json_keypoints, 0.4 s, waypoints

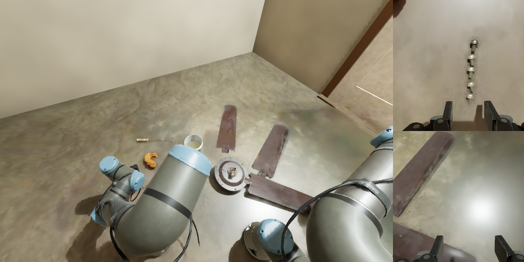R 237 -667 353, 43 -1 -90, -1 -100 0, 64. L 223 436 40, 0 0 -100, -87 -50 0, 41. Camera -75 33 944, 63 4 -78, 3 -100 -2
{"right": {"points": [184.8, -666.1, 461.6, 237.2, -624.9, 353.4, 236.5, -708.5, 353.5]}, "left": {"points": [222.4, 436.4, 160.3, 196.7, 421.3, 40.2, 249.2, 451.5, 40.5]}}

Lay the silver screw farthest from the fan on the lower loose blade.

{"right": {"points": [184.6, -665.9, 461.4, 237.0, -624.8, 353.2, 236.3, -708.3, 353.4]}, "left": {"points": [218.2, 434.0, 155.0, 193.4, 419.5, 34.9, 244.3, 448.7, 35.2]}}
